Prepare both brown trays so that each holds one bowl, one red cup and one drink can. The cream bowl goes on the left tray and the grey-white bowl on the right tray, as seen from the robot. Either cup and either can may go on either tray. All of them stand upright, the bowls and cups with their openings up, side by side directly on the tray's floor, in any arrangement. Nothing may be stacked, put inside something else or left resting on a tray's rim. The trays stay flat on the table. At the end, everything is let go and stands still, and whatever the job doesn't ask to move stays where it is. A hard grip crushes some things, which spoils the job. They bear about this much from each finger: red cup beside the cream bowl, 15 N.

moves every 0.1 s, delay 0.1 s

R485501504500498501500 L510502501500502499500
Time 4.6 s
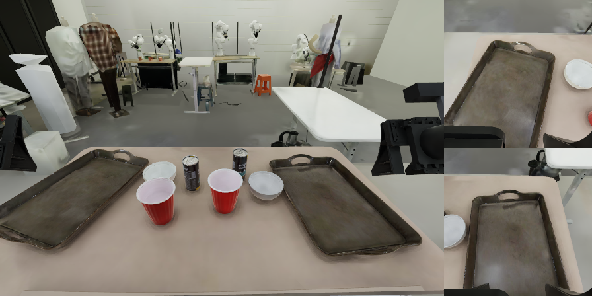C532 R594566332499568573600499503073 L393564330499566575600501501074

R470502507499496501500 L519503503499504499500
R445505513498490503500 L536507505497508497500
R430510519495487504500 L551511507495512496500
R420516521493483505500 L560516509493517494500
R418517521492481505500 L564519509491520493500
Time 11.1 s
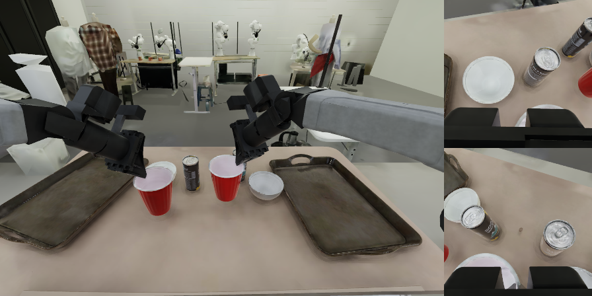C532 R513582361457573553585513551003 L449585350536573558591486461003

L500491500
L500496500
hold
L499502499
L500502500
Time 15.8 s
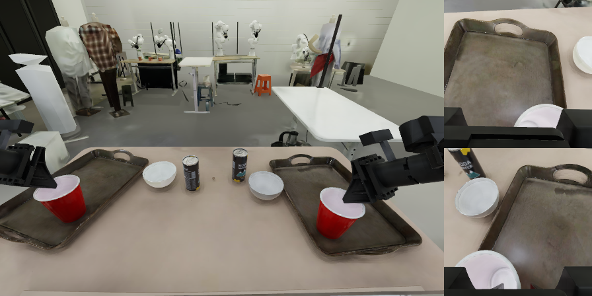C532 R585594339457572554586515548034 L383594349529571564595485473035

hold
R501487501 L498486500
R502476502 L497473501
R503459504 L497452506503500501500
R503444510505500499500 L497437512507500502500
R493443516508500499500 L516437514509504502500
R482447520509500499500 L534442514510507502500
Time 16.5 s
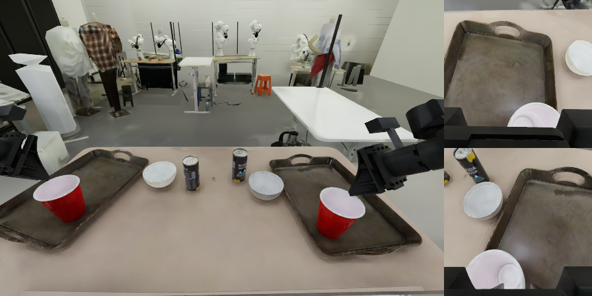C532 R586584339457573553586517547034 L383583348530574561595483474035

R463459524509501499500 L558453514512511502500
R446467527508501500500 L577460513513514501500
R438479531509502501500 L583468512515515501500
R438490535508504501500 L582473511516515500500
R439504535505506500540 L581481508514513500539
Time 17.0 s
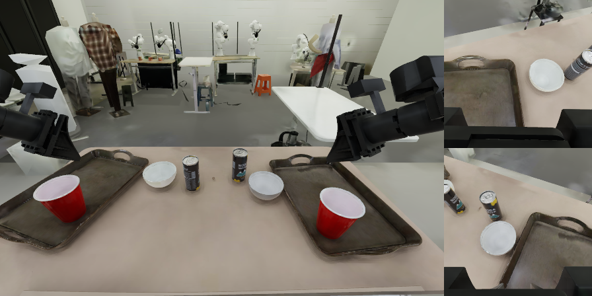C532 R568567349456562564585506552034 L408572355542565563588489453035

R439512534503506500540 L580492503510511500539
R439513535503506500526 L580499503507509501525
R439511536504506500500 L579505506505507501500
R440513539503506500500 L578514512502504501500
R440516539502505499500 L577511518503501501500
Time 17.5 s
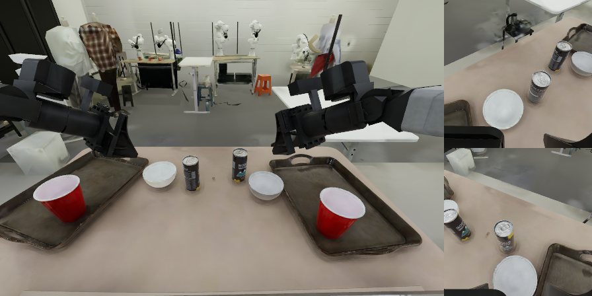C532 R542569363457556571586501552075 L443571357555557561576497435074

R449525539500504499500 L569509524504498500500
R457532537499504500500 L561510527504496499500
R470534531499503500500 L542514526503495499500
R478534525 L529519524502495499500
R485524514 L516508516502496499500
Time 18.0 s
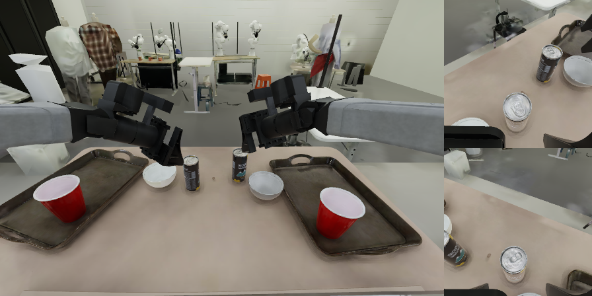C532 R526578377460555573587499549074 L468582366556557560574499433074

R488514507 L511497509503497498500
R489507503 L510485505504498497500
R489505503 L510483504505499497500
R489506502 L509484502504499498500
R489505502 L509485502504499498500
